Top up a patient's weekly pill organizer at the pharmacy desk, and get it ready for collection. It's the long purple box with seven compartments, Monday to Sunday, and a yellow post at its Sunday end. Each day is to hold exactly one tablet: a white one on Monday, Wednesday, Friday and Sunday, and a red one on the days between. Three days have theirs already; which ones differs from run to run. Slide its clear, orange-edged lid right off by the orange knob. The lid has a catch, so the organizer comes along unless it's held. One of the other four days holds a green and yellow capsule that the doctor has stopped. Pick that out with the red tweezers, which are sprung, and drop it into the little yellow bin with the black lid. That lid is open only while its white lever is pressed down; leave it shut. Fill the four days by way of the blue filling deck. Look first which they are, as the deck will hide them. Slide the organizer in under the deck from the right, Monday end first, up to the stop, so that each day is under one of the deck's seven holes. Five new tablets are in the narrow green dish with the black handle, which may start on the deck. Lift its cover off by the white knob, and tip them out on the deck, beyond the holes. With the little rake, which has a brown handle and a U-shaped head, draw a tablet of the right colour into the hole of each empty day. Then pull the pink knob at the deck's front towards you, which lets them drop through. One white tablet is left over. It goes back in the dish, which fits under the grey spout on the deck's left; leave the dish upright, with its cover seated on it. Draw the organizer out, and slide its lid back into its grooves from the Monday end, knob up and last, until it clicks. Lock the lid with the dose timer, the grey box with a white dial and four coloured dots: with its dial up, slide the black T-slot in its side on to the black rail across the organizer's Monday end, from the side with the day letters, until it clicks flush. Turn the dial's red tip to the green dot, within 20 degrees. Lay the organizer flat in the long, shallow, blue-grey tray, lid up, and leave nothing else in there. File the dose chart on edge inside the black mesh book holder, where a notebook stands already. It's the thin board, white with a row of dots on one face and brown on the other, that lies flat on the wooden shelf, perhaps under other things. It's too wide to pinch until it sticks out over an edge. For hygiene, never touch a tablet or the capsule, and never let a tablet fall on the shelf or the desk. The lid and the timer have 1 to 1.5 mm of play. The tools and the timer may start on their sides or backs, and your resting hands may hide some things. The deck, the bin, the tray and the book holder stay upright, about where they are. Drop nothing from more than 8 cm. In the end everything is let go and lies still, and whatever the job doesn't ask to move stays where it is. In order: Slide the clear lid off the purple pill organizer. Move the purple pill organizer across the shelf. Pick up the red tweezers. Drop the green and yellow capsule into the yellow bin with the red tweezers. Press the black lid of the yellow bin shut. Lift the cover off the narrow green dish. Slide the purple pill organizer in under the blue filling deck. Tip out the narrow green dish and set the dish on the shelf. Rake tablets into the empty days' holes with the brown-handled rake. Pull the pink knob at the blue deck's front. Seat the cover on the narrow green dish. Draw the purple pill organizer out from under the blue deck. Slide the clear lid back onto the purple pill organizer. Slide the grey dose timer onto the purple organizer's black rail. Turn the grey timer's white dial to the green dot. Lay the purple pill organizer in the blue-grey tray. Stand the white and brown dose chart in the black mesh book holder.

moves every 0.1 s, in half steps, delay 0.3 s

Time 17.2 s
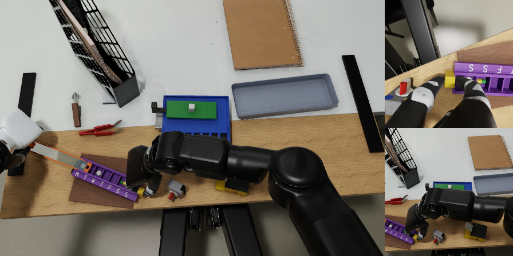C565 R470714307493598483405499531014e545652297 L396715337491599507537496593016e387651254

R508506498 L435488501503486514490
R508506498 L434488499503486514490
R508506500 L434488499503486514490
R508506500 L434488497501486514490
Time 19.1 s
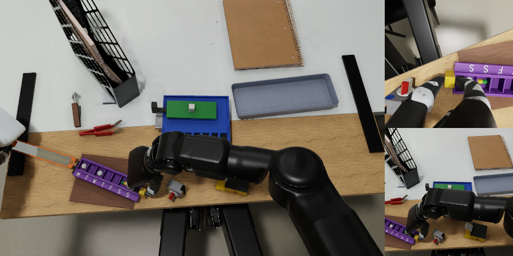C565 R471715306495598483405500531014e546652297 L385714337484598507530499595016e386648255

R500500500500500500530 L498494500500516500490
R500500500500500500530 L498490502500530500490
R501470504500498502540 L493484506502532502490
R498436509503496504539 L489480506504532501490
R492444512512486508523 L493482507502534502490e504464520
R487466515521476512509 L496484511502532502490e508458531
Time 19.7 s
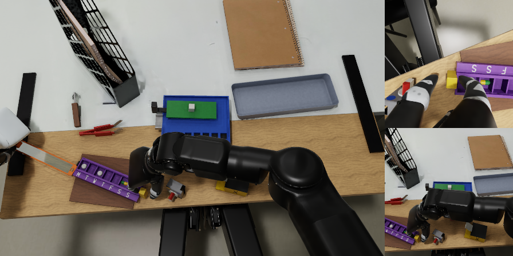C565 R472716306496598483405501530038e546652297 L387714337486599508544499590016e386647256

R484486511521470512500 L505484513503534505490
R482492510521468512500 L514486518503534505490
R479490508521470514500 L526494517502534500490
R479490506521470512500 L534504517500536500490
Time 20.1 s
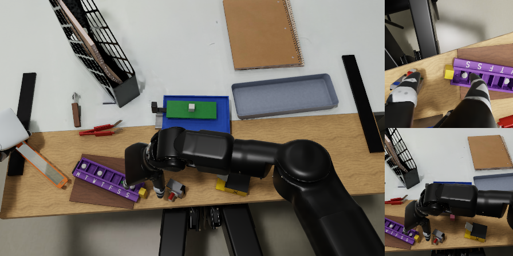C565 R471709307493599490402495518067e547648299 L388714337489599512565498576016e387642259

R478492504521468512500e491470504 L536506517502534502490
R476492505521468512500e489464504 L536508515502532500490
R478486511525468511500 L527516511502524500490e526504536
R475484507523468514500 L516524509502516502490e524506530
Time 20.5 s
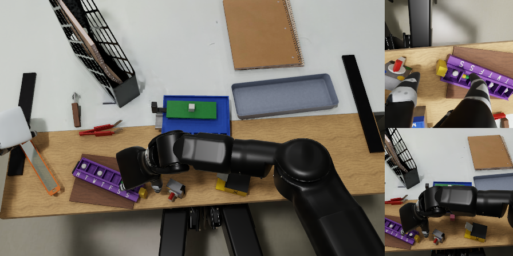C565 R468709308486599501401487495067e547647299 L392713339492599515581498558016e390641265

R478490502521468512500 L509528504501510504490
R480492504521468512500e486464501 L507528505500506502490
R479490506521468512500e482458500 L504518501500504500527
R474480513525468513500 L500512498500502500527
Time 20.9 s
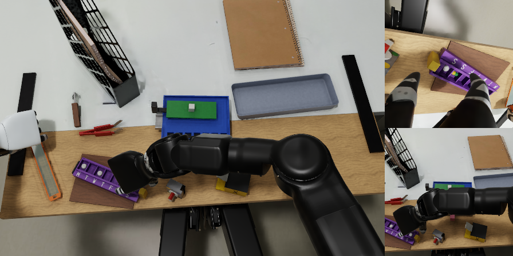C565 R464709309477596513406482470067e545643299 L396717340494598516589498546016e395643270

R471480510523470514500 L502474498500500500515
R478490504521470512500 L506442499500500500505
R484492501512480508500e481472496 L502448502e489446498
R484492501512480508500e476470495 L502458510501490494500e497458505
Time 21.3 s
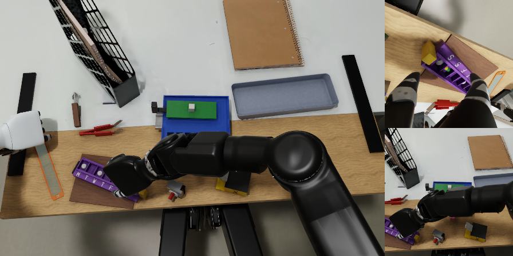C565 R461709310466592521417481447067e543638299 L398720341494598516589498545030e396644272

R476482505521472512500 L509476504494484491500
R472482504523468514500 L524484507493478485500
R478492504521468512500 L527490511492472481500
R478494502521468512500 L528494508492472481496
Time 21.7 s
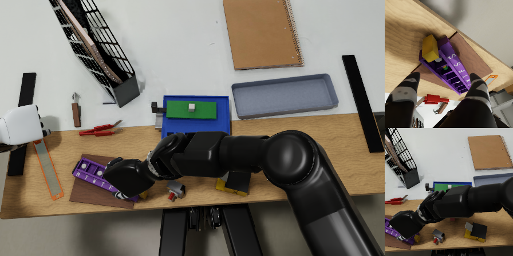C565 R459709311457587524428483432067e540636298 L400713341497599514587495549031e395638271

R478494502519468512500 L527498505490474482500e506486509
R479496498518468510500 L529498504490474482500e509484513
R480500500521470512500 L522496510489474486500
R481514496517474511500 L527496511490474482500
